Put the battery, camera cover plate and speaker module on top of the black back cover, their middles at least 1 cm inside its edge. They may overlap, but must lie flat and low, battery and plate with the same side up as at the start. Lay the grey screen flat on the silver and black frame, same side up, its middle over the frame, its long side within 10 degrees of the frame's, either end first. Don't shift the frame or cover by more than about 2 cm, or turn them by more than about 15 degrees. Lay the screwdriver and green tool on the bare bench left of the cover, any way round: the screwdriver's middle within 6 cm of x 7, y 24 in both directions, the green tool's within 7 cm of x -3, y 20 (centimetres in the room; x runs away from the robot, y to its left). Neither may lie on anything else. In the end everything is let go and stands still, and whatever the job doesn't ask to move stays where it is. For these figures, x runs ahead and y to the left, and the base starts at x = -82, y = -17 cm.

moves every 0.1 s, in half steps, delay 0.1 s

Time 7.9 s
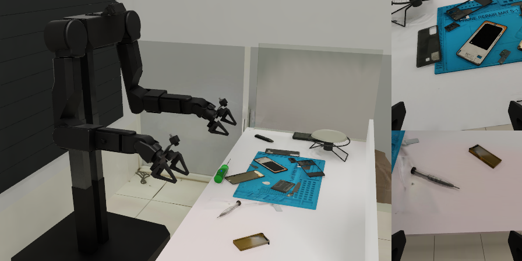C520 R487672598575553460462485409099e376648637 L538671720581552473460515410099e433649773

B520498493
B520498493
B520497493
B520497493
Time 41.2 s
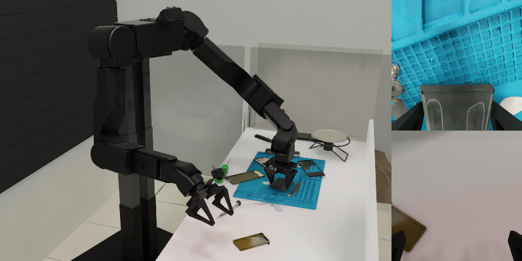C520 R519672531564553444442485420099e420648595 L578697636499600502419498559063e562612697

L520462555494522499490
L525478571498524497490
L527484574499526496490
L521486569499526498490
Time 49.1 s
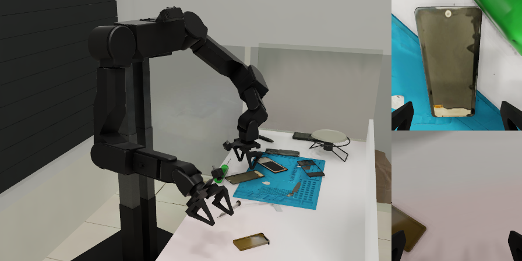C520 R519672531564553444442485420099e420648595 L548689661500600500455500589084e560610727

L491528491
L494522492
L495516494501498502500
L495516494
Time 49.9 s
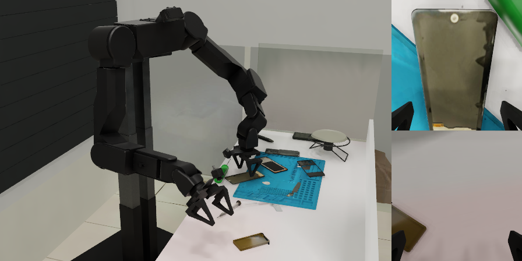C520 R519672531564553444442485420099e420648595 L548695660500600500453500588084e558613725

L496508495
L496506495
L496504495
L496504495
L495504494
L496504495
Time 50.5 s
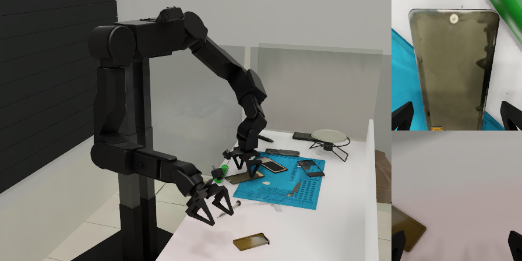C520 R519672531564553444442485420099e420648595 L548696660500600500453500588084e558614724

hold
hold
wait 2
L496510498
L495518496497502500500
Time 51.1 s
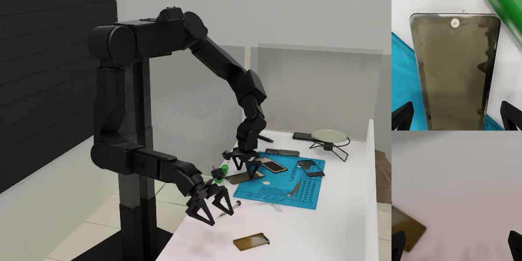C520 R519672531564553444442485420099e420648595 L548697659500600500453500588084e558614724

L490522497
L491518501
L497514502
L497512500
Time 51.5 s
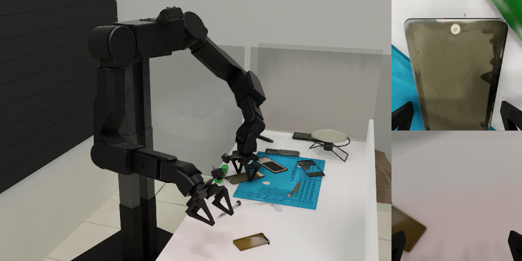C520 R519672531564553444442485420099e420648595 L547700659500600499454501589084e557615723

L498512501
L498512501
L497512502503498500471
L497512502503498500471
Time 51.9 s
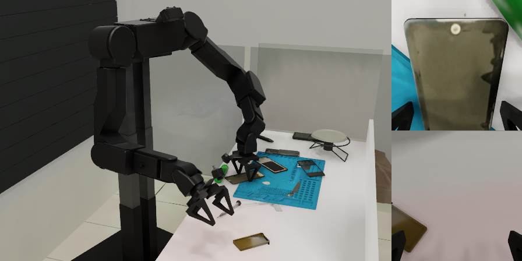C520 R519672532564553444442485420099e420648595 L547700658500600497453502588078e557615723

L494512509504500502483
L494512512504500502487
L494512512504500502487
L494510512504500502487
L498500511
L501490512
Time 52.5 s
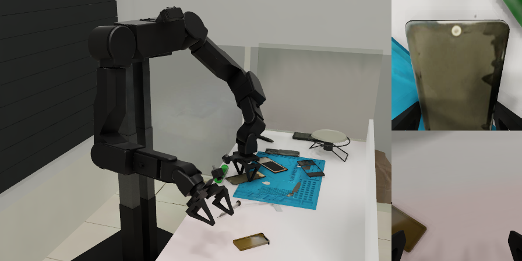C520 R519672532564553444442485420099e420648595 L547700657500600497453503588069e557615722

L513466508
L524442500
L542430499496494495490
L550420498495488494490
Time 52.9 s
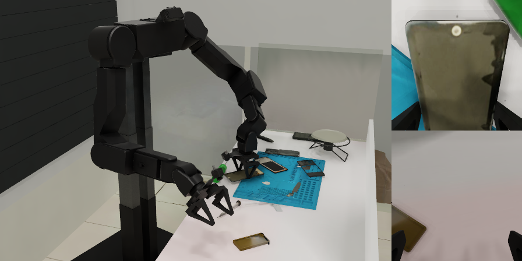C520 R519672531564553444442485420099e420648595 L547696659497600502453497588069e558614723

L543444511496476495490
L539470519496468495490
L530484530499464498490
L523494538500464500490
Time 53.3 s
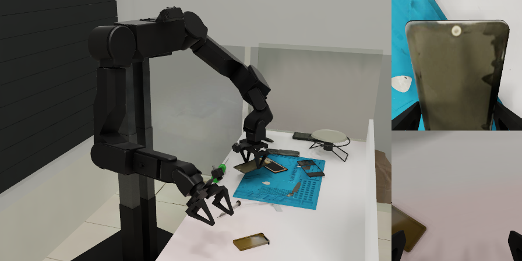C520 R519672531564553444442485420099e420648595 L555688660500600500437500577069e559609728

L521494536500464500490
L526492536499464498490
L527492534500464497490
L524490537502464499490
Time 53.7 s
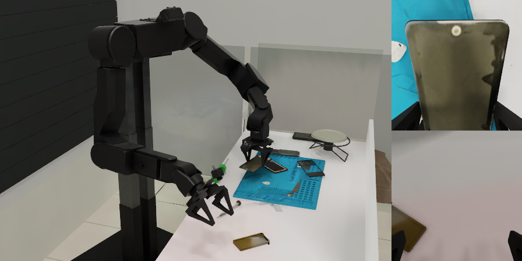C520 R519672531564553444442485420099e420648595 L559688666499600500418500558069e557609735

L525490534499464498490
L527490534499464498490e479498540
L526490536502464499490e480498537
L522492531499462498490
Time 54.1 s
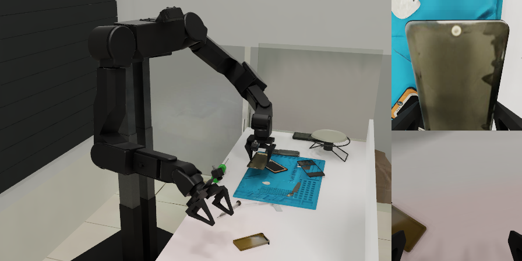C520 R519672531564553444442485420099e420648595 L563688671500600500406500534069e554608741

L526490533499464498490
L527490537500464500490
L527490534500464497490
L527490534500464497490
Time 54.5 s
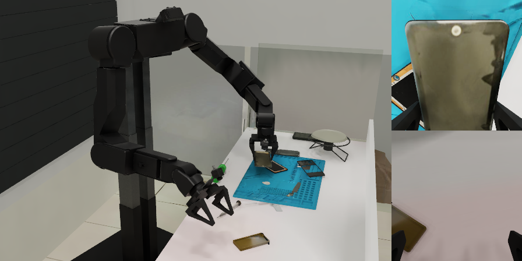C520 R519672531564553444442485420099e420648595 L567688676500600499400500507069e551609746

L524490537502464499490
L527488534502462499490
L528490532499464498490
L527490534499464498490
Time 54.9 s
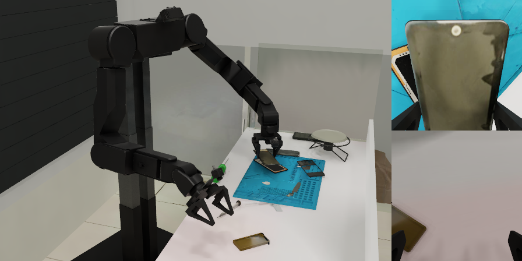C520 R519672531564553444442485420099e420648595 L571688681500600500402500479069e548609750

L527498537502464499490
L527506534502464499490
L518518524500476500490
L512528516500490500490
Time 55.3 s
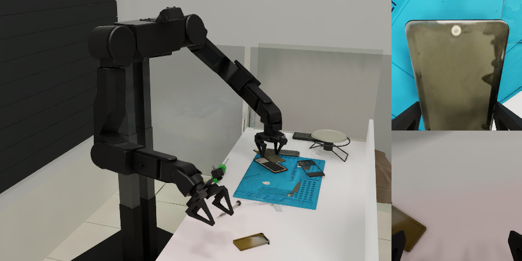C520 R519672531564553444442485420099e420648595 L576689686501600499410500457069e546609752

L505528506
L499524498
L500518500500496500490
L501512502
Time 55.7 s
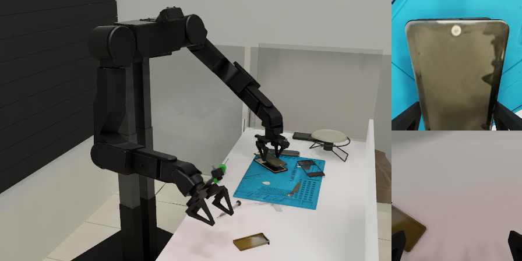C520 R519672531564553444442485420099e420648595 L577693688500600499412500453069e545611751

L498512501
L500514500
L498518501
L497516500
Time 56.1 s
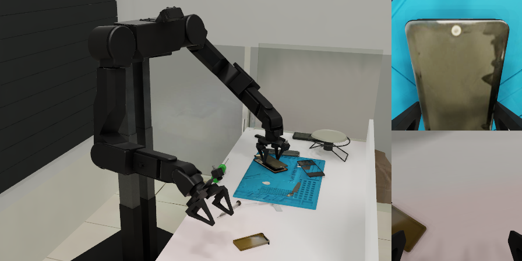C520 R519672531564553444442485420099e420648595 L577696688501600499412500452069e545612751

L500508500
hold
hold
hold
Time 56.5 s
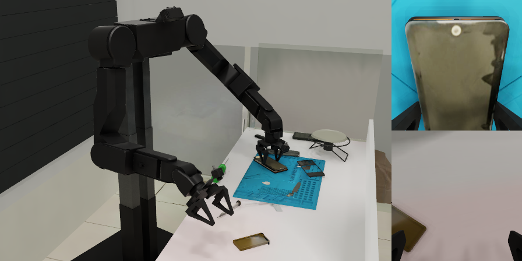C520 R519672531564553444442485420099e420648595 L577698688500600499412500452069e545613750

hold
L500498497500500500514
L500498497500500500511
L500498497500500500508
hold
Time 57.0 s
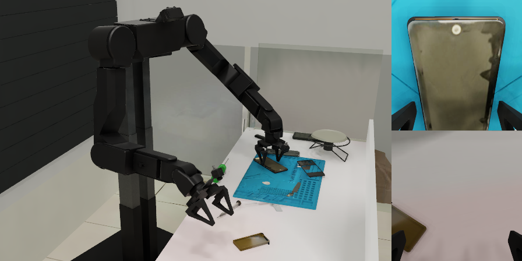C520 R519672531564553444442485420099e420648595 L577698688500600499412500452078e545613750

hold
hold
L499490498
L499478498
L499456498499502498500
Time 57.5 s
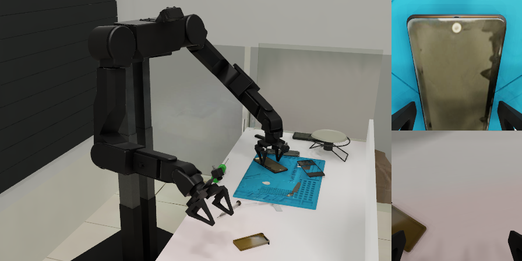C520 R519672531564553444442485420099e420648595 L577697688500600500412500452078e545612750

L496434495499506498500
L481436491498514497482
L464452484498520497482
L440476475500524500491
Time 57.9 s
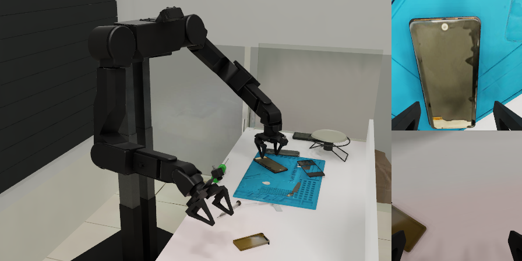C520 R519672531564553444442485420099e420648595 L574689686500600500410500456064e545609752

L438486473499526498500
L432494471498528501500
L429496470500528503500
L427496464498528501500
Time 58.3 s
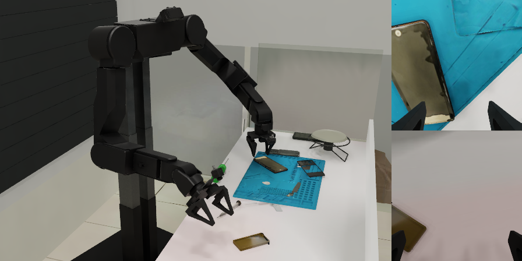C520 R519672531564553444442485420099e420648595 L564686682501600500404501472059e545610753

L425498461497528502500e505510484
L421498463498528504500e509508481
L430494465498528501500
L435488455496526501500
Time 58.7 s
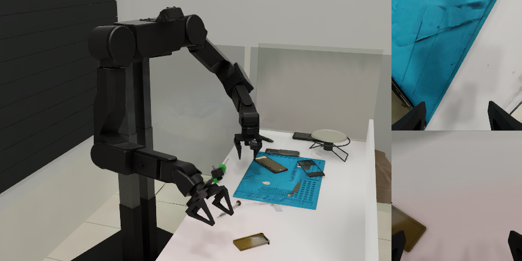C520 R519672531564553444442485420099e420648595 L550688677500600502401500490059e545613750

L434488457496526501500
L433490459496528501500
L433490459496528501500e511514467
L437490461497526500500e513514463
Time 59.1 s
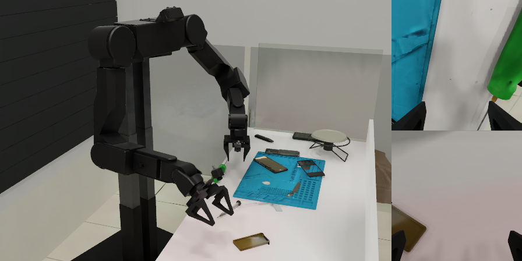C520 R519672531564553444442485420099e420648595 L537688670500600501400499507059e544617745

L445488466497524500500
L456490473497516502500
L466494478497514500500
L473496480497514500500e514502475
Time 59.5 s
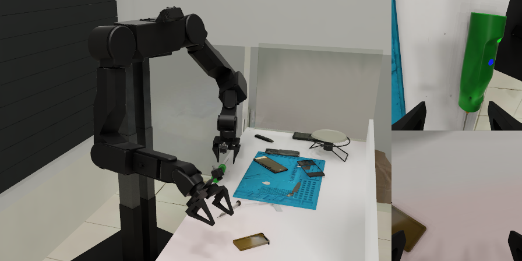C520 R519672531564553444442485420099e420648595 L528687665500600501402499520059e545620739

L471494481497512502500e518498474
L481492484497510500500
L481494487497508500500
L481494487497506502500
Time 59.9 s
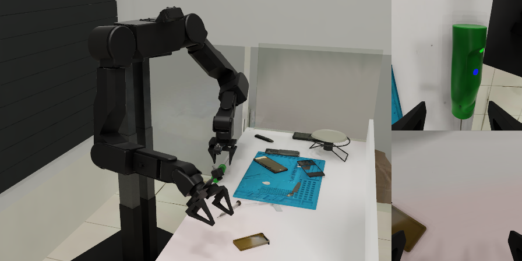C520 R519672531564553444442485420099e420648595 L524688663500600501404500527059e547620736

L487498489497506500500e513496483
L491504491e517494483
L492506493
L496506495
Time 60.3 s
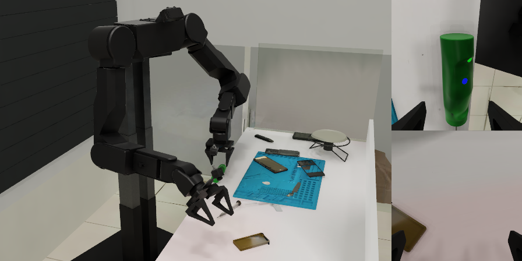C520 R519672531564553444442485420099e420648595 L521688662500600501405500530059e548621733

L498504497
hold
hold
hold
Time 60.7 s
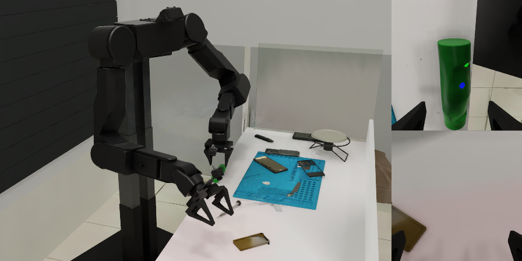C520 R519672531564553444442485420099e420648595 L520689661500600500405500530059e548621732

L502510503500502500500
L505520506
L511532512
L513540515
L509538513
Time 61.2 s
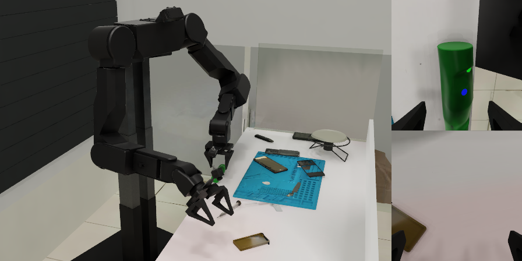C520 R519672531564553444442485420099e420648595 L521692660500600498405500531059e548621732

L503536510e505500489
L498530507e505502489
L501522504
L509514499
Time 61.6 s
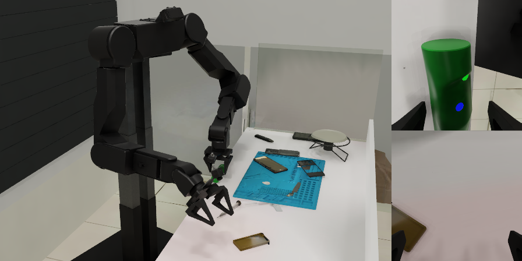C520 R519672531564553444442485420099e420648595 L520698663499600500405499532059e548622731

L507510500
L507506500500500500460
L507504500500500500460
L507502500502498499472
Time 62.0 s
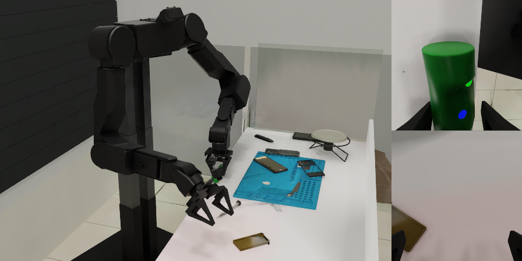C520 R519672531564553444442485420099e420648595 L520699662499600499405499532039e548622731

L509502499502498499487
L506502498500500500487
L507502500500500500487
L507492502
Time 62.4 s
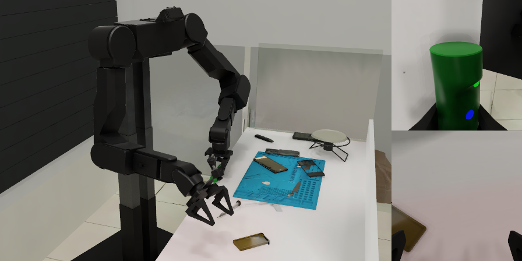C520 R519672531564553444442485420099e420648595 L520699662499600499405499532032e548622731

L507480502
L513458511500494500490
L517442517497490500490
L531448536496482498490
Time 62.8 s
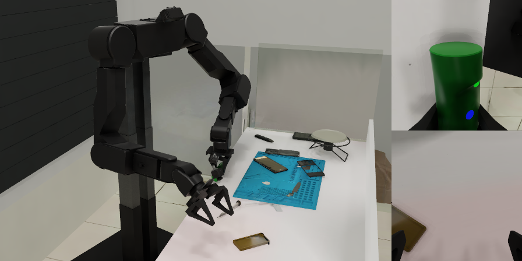C520 R519672531564553444442485420099e420648595 L522696663499600502404499529032e549620732

L538468552497476500490
L540486562498474501490
L534492567500476503490
L537490565500476500490
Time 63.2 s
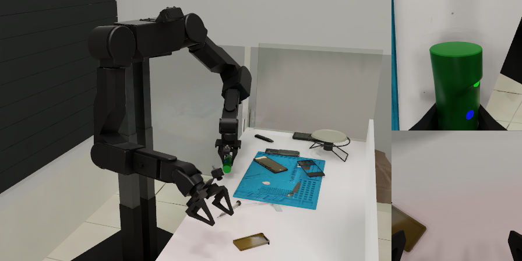C520 R519672531564553444442485420099e420648595 L531692672500600500401500512032e550613742

L539490563500474500490
L537490565500474500490
L540492565500474500490
L543494565501474502490
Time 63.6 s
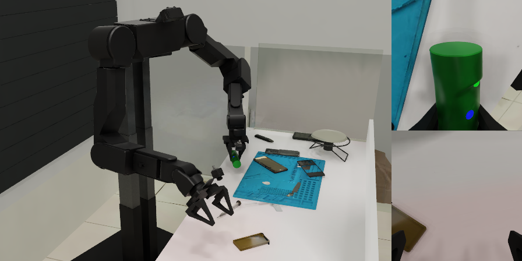C520 R519672531564553444442485420099e420648595 L539692683500600499400500492032e549606751

L545494569503472500490
L549496571503472498490
L549498574503472498490
L547498572504472499490
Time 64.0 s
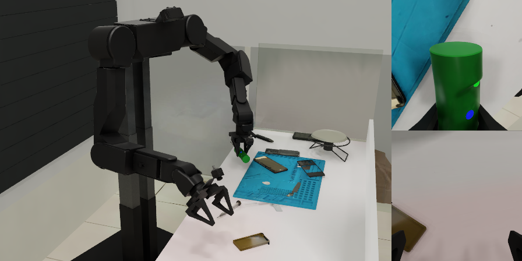C520 R519672531564553444442485420099e420648595 L547691692499600497404498473032e549598758

L550498572504472499490
L552498571503472498490
L553496576505472496490
L550496575506472498490
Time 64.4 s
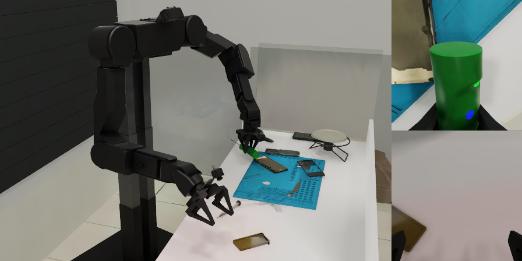C520 R519672531564553444442485420099e420648595 L556691703499600497411497454032e548592762

L550496572504472499490
L553496573503472498490
L553494576505474496490
L551494577506474498490
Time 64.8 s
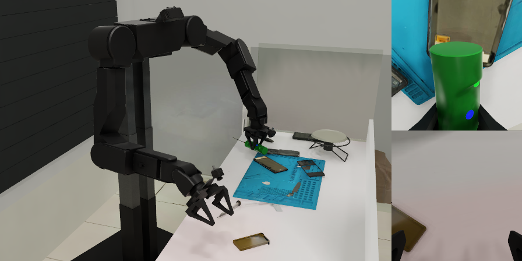C520 R519672531564553444442485420099e420648595 L565691714499600497422497437032e547587765

L551494574504472499490
L554494574505472496490
L554494577505472496490
L553492576504472499490
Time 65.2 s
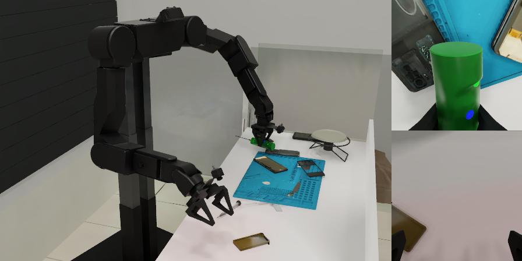C520 R519672531564553444442485420099e420648595 L573692725499600497436497423032e547583767

L554492577505472496490e489490513
L554492574505472496490e489494513
L544496567504474499490
L531498546503482498490
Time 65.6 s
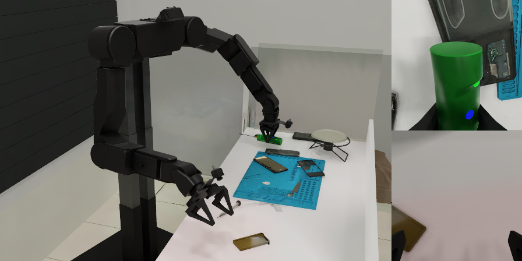C520 R519672531564553444442485420099e420648595 L583691737500600499452499412032e545583768

L522506531502488499490
L514516519500492500490
L512522513500492500490
L512518506497494500490
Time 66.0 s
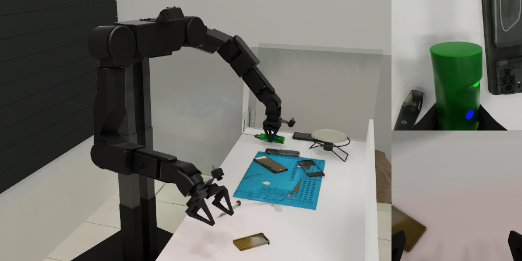C520 R519672531564553444442485420099e420648595 L586694744500600501459501409032e545584768

L514512505497494500490
L512504506
L508504501
L505508494
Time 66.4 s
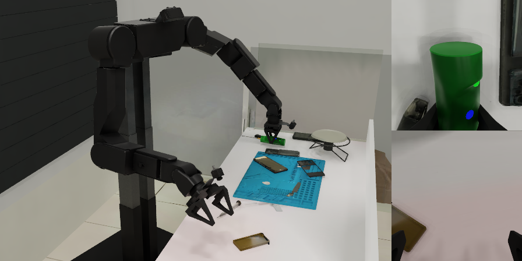C520 R519672531564553444442485420099e420648595 L588696746500600500462500408032e545587767

L504512495
L502512493
L503506498
hold
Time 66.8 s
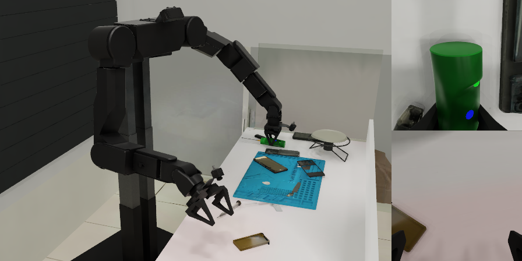C520 R519672531564553444442485420099e420648595 L588699745499600499463499407032e545589766

hold
L502498496
L502498496
L502498496
L500498497
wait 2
L499500498500500500516
L500500500500500500516
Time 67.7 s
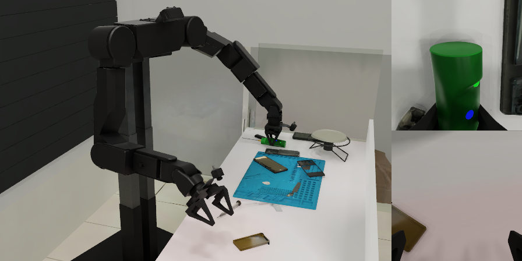C520 R519672531564553444442485420099e420648595 L588699745499600499463499407033e545589766

L500500500500500500513
hold
hold
hold
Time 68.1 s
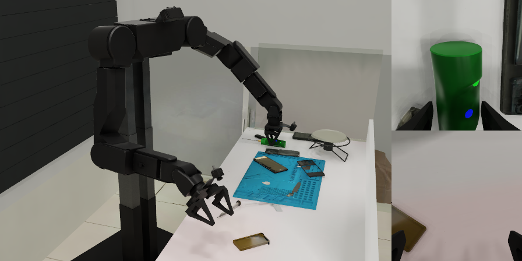C520 R519672531564553444442485420099e420648595 L588699745499600499463499407046e545589766

hold
L500494500
L500486500
L498476501
L500464500
L497464500500504500500
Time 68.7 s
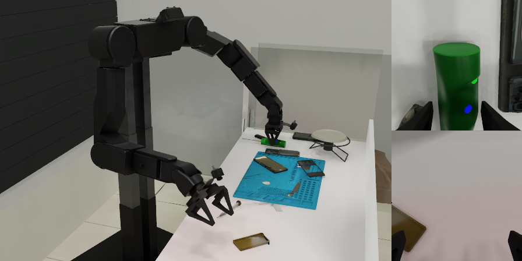C520 R519672531564553444442485420099e420648595 L589696745500600499463500407046e545588767

L492470493
L480480465500512500500
L470486442498522501500
L461494427498528504493
